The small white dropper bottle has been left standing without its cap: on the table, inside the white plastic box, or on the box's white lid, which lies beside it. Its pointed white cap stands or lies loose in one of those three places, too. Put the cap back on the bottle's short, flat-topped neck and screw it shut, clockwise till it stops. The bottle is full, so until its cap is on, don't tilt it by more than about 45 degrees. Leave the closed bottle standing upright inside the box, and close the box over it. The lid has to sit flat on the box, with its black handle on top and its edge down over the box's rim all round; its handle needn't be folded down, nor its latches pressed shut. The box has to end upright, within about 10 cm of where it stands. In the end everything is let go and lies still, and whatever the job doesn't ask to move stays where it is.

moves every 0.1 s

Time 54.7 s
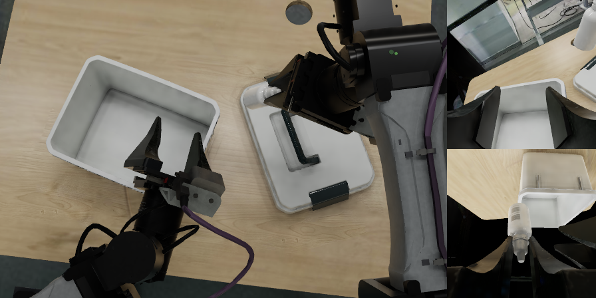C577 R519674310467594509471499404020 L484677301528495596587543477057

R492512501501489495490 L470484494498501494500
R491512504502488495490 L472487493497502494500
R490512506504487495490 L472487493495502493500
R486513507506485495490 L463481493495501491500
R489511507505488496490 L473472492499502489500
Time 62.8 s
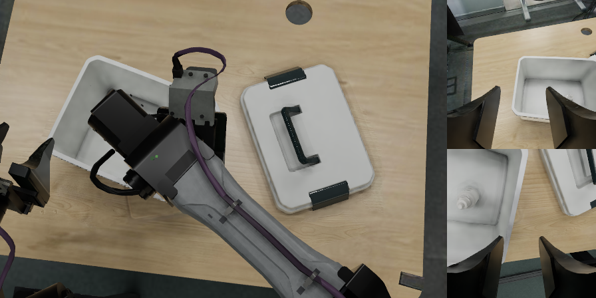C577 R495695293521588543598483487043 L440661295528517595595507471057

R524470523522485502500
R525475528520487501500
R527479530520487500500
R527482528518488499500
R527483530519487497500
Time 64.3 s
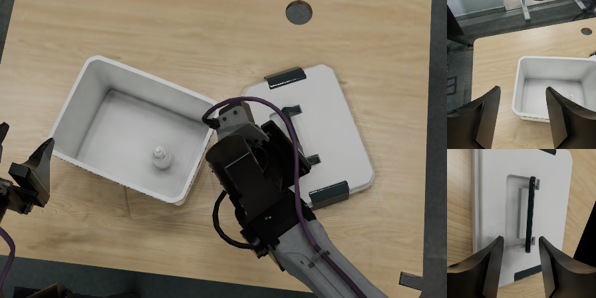C577 R526716303517564575576444531043 L440661295528517595595507471057

R488466530523491511500
R490468525520493512500
R491470522518494512500
R491471520517494512500
R491472519517495512500
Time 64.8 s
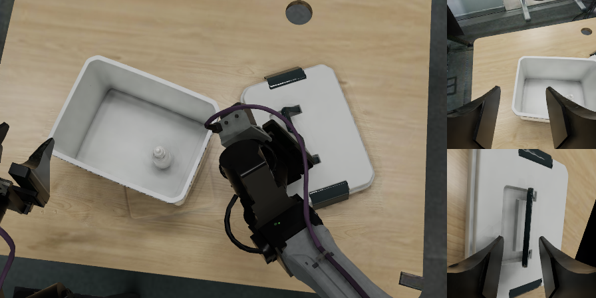C577 R527718306512559580574441532043 L440661295528517595595507471057

R491472519516495512500
R490471518515496511500
R489470517515496511500
R489470516514497511500
R490471514513497511500
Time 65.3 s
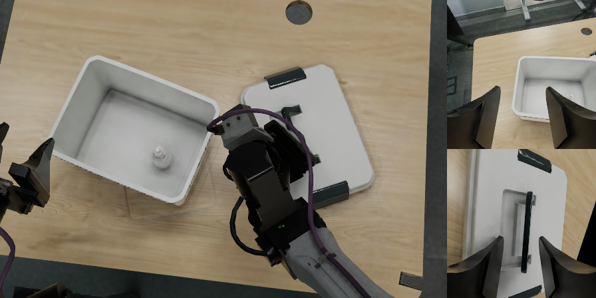C577 R527718307510556582574441532043 L440661295528517595595507471057

R490471514512498511500
R491471514512498510500
R491471513512498510500
R491472512512498510500
R492475511510499508500
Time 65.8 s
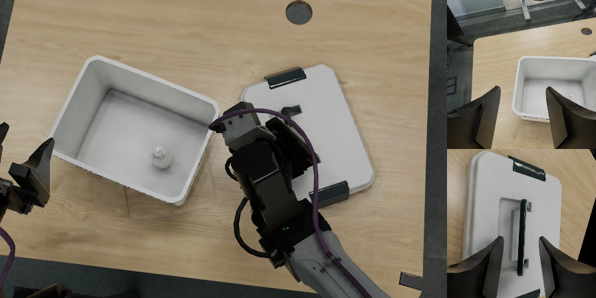C577 R526714309506552585577443529043 L440661295528517595595507471057

R494483508507499506500
R496491505504500503500
R498496503
R499497502
hold
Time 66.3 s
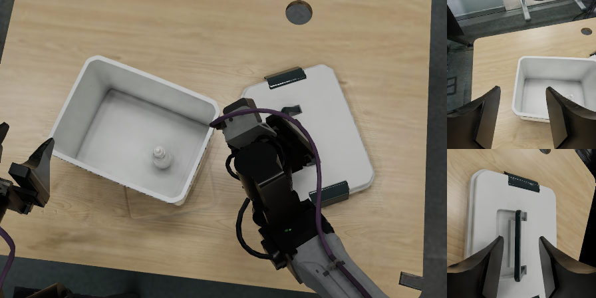C577 R525711311504548588579445527043 L440661295528517595595507471057

hold
hold
R504506501
R508511503500501499500
R511518504500501498500
R513524503499501497500
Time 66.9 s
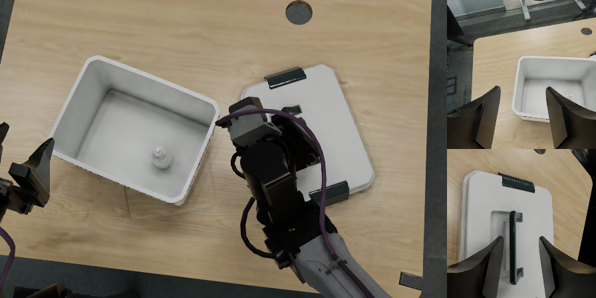C577 R527712312505546589579444524043 L440661295528517595595507471057

R511527502498500496500
R509525502499499496500
R505518502
R502513501
R500510500
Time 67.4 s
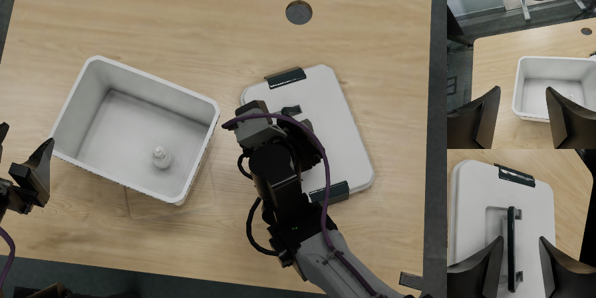C577 R530716313506545589578442523043 L440661295528517595595507471057

R500510499
R501512498497500499485
R501512497496500499485
R502508497497500499489
R501504498
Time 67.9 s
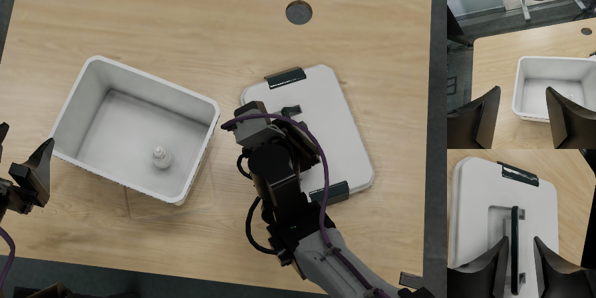C577 R530718313506546589577442525030 L440661295528517595595507471057

R501503498
R501502499
R501502499499500500470
R501502499499500500470
R501502499499500499485
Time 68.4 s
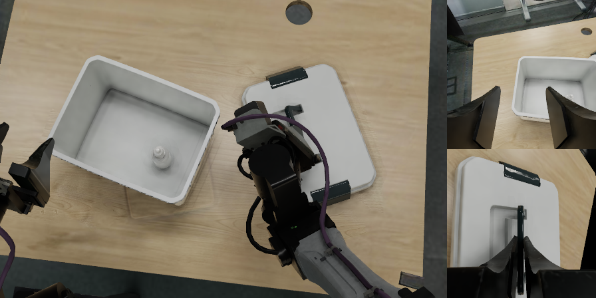C577 R530718313506546589577442525007 L440661295528517595595507471057

R501502499499500499494
R501502499499500500494
R501502499499500500494
R503500500496500507494
R505499501493500515494
R507498501491500521494
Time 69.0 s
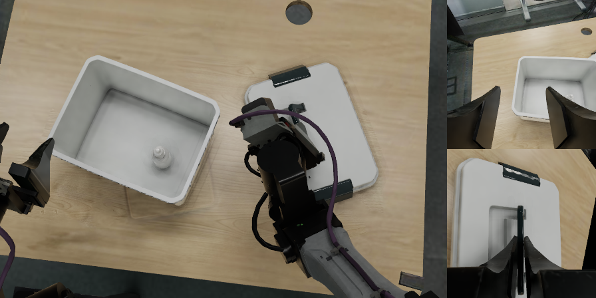C577 R532717314504547588581447525007 L440661295528517595595507471057

R505498499489499525494
R501500498487498527494
R499501497487498529494
R498502496486497529494
R496502495486497529494
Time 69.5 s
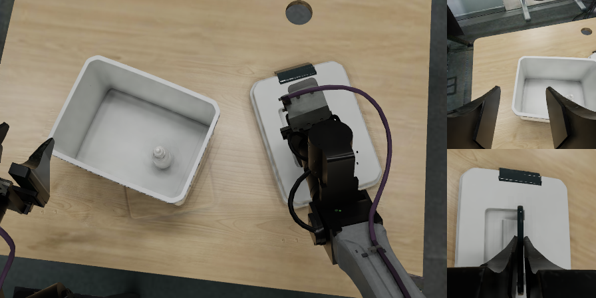C577 R538716316489553584593476527007 L440661295528517595595507471057

R494503493487496525494
R492504492488496521494
R490495491490496515494
R488486491492496510494
R486473493494496507494
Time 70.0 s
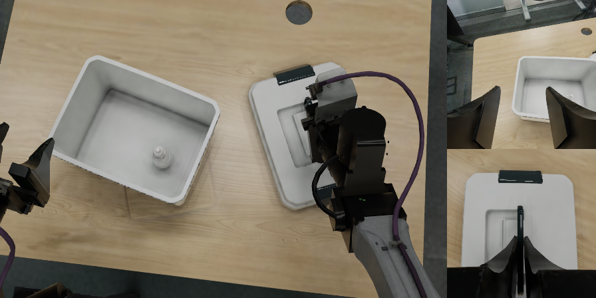C577 R539715316479557579596496528007 L440661295528517595595507471057

R486461495497496505494
R482448506502492505494
R477435519508489506494
R473420525511484508494
R476432520511486507494
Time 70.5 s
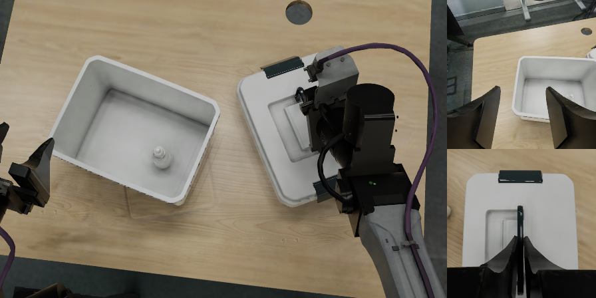C577 R534701318469558575593502536007 L440661295528517595595507471057

R476433516508483507494
R476436507504481506494
R473426505502478507494
R466420499503476506494
R461424490502475505494
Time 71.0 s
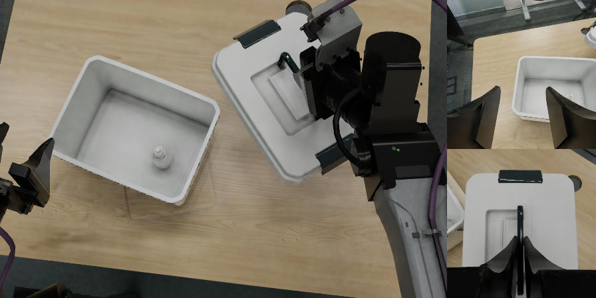C577 R527678323451554569584507554007 L440661295528517595595507471057

R455445482502476502494
R450462477502476500494
R450475476503478499494
R451484480506480499494
R453487485511482499494
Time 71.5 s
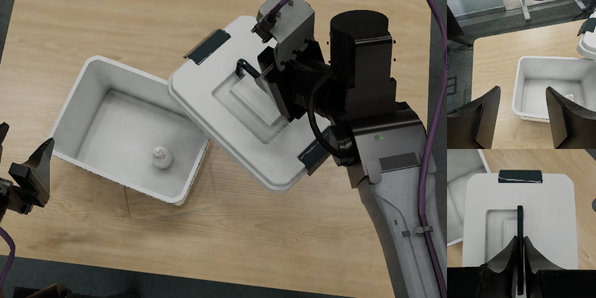C577 R511671316437556554569507572007 L440661295528517595595507471057

R454489488513484499494
R457494492515485500494
R464495497516487501494
R470491503517489502494
R474485506518490503494
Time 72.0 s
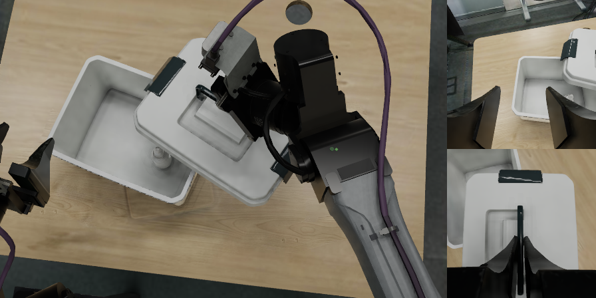C577 R498677311431557545556502583007 L440661295528517595595507471057

R476481507517491503494
R477481507516490504494
R478481506514490504494
R479482505513489504494
R478482502512488505494
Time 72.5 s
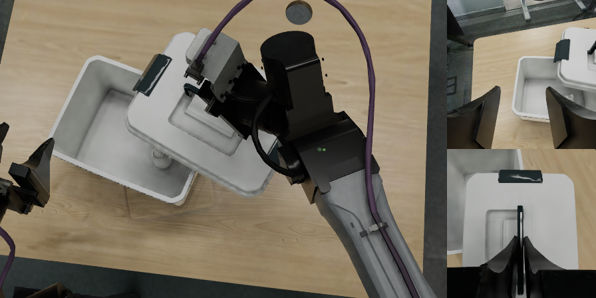C577 R495678312428554544549496587007 L440661295528517595595507471057

R477480501512487505494
R476478501512487506494
R478478501511489506494
R481476502511491506494
R484474503511493506494
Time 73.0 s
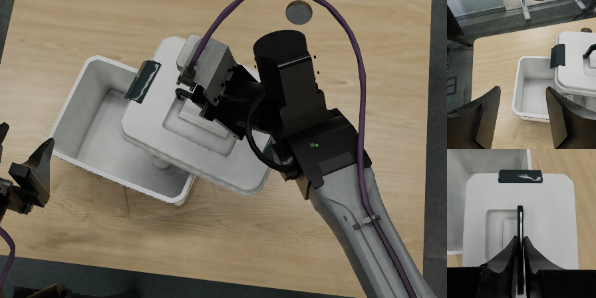C577 R492679311425554539543495590007 L440661295528517595595507471057

R485474503511493506494
R485474503510494506494
R485474503510494506494
R487476504509495506494
R491479504508497505494
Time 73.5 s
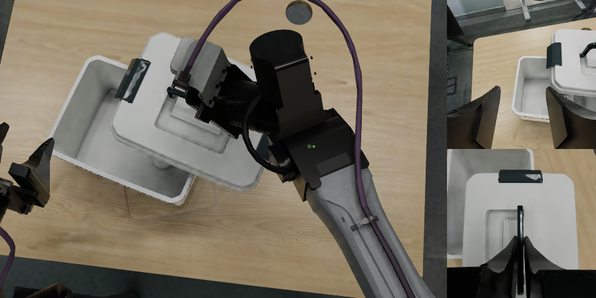C577 R489677311422549538539491592007 L440661295528517595595507471057

R495482504506499503494
R498487503504500502494
R499492501
R501497500
R502499499
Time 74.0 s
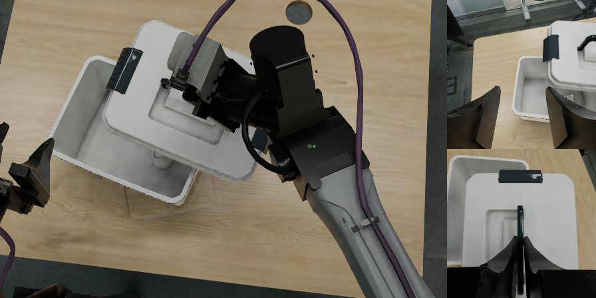C577 R488673313420546539538488592007 L440661295528517595595507471057

R502500499
R502500499
R502500499
R502500499
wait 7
R501502499
R501503499
R501503500
R490502493
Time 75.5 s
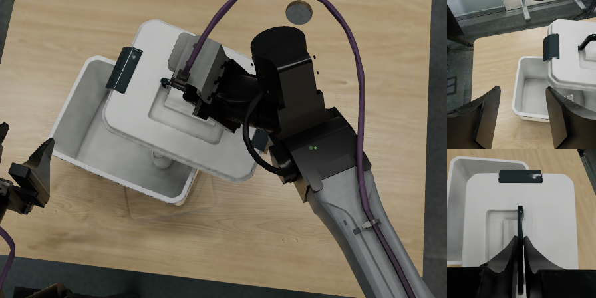C577 R488673312420545540538488592007 L440661295528517595595507471057

R479501487500500500494
R467501481501500500494
R461500479
R468501485502503501494
R472502490502505501494
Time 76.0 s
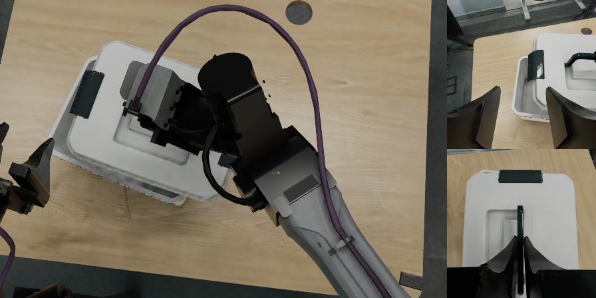C577 R475672303419546536533486593007 L440661295528517595595507471057

R476504494502506502494
R477503496503506502494
R483502499502505502494
R488506502502505502494
R492511505502505502494
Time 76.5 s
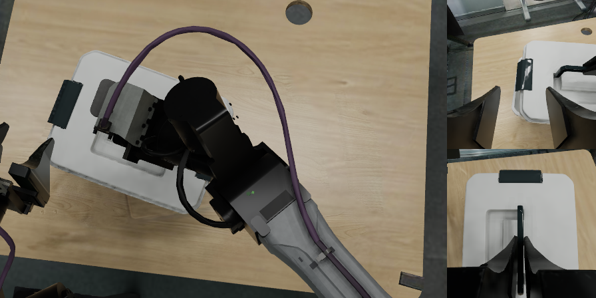C577 R468673300419545538535485592007 L440661295528517595595507471057

R493515505502504501494
R493512504501504501494
R494509505502503501494
R495509506502503502494
R496513505501503501494
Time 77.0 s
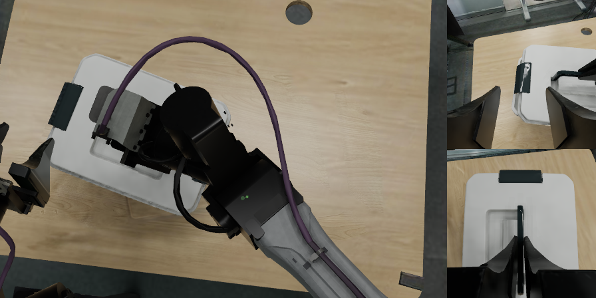C577 R467677299420544539536484592007 L440661295528517595595507471057

R496514505
R496510505
R496507505
R496506505
R496506505
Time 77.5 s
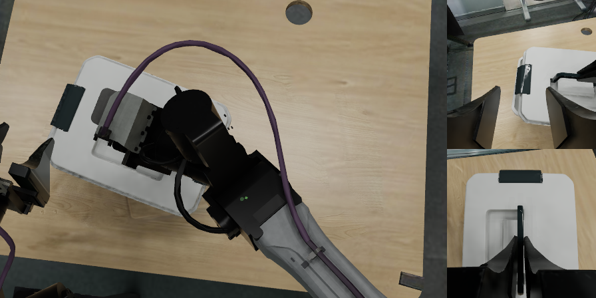C577 R467678300420544540537484592007 L440661295528517595595507471057

R496506504
R496506504
R497506504
R497506503
R498506503
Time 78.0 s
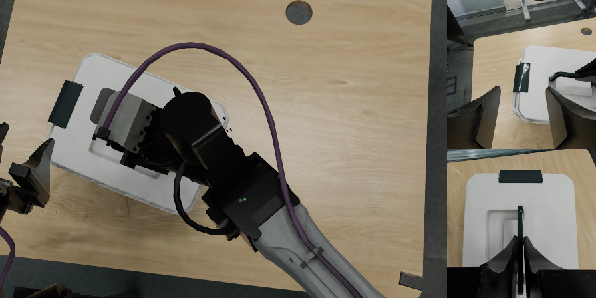C577 R466678300420542542538484591007 L440661295528517595595507471057

R499507502
R499507501
R500506500
R500503500
hold
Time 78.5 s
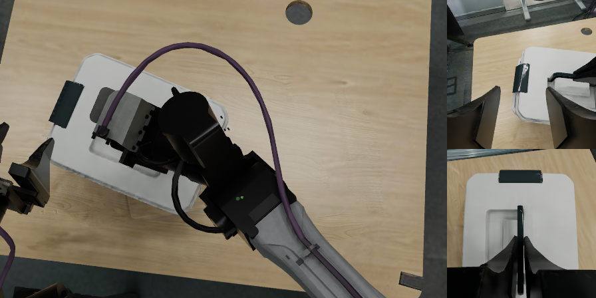C577 R466679301420543542539484591007 L440661295528517595595507471057

hold
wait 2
R497500504500499501494
R494499508
R492498511
R491493513502499502494
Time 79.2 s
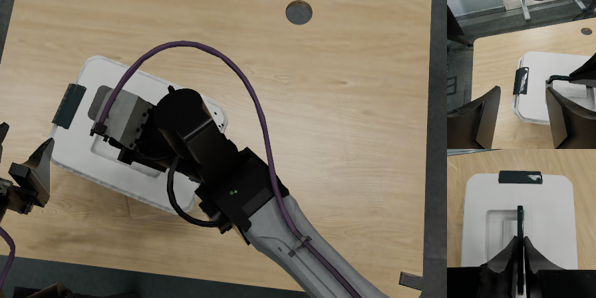C577 R465683302421546541539485591007 L440661295528517595595507471057

R492487512502499504494
R493489512501499504494
R495492511498499504494
R496494512495499504494
R497497512493498503494
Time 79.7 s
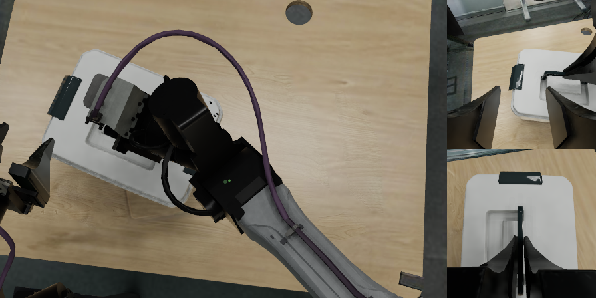C577 R463683305420545541539487591007 L440661295528517595595507471057

R497500510492498503494
R497499507492498501494
R497498505493498499494
R496502504493498496494
R496504503493498495494
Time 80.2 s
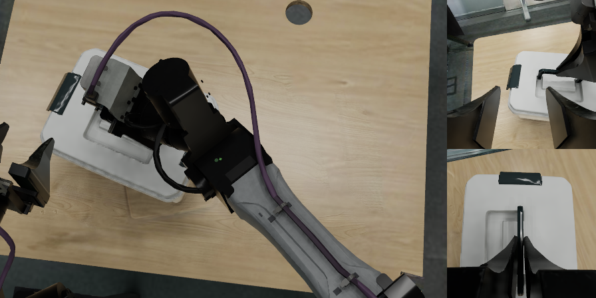C577 R461686309421549537539493592007 L440661295528517595595507471057

R498506502493498495494
R499507501494498495494
R500505499495498496494
R501504498496498497494
R502503498497498498494
